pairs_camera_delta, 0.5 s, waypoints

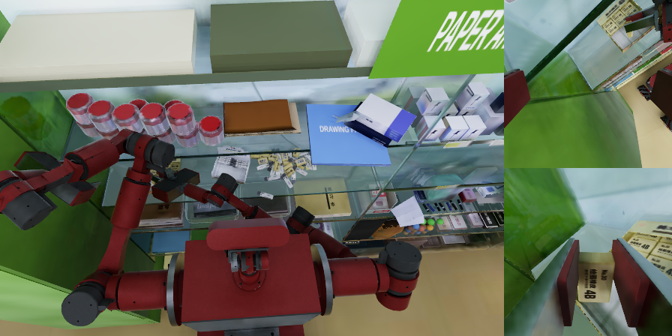R -359 30 1123, -83 -27 49, 56 -40 73, 22. L -479 21 838, -5 -3 100, 80 60 6, 92. Camera 1051, 0 -53 -85

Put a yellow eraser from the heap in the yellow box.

R: position x=-2 y=-4 z=+8 rotation rx=-2.6 ry=+3.3 rz=-2.6 grip=-11 | L: position x=+0 y=+0 z=+0 rotation rx=+0.1 ry=+0.0 rz=+0.0
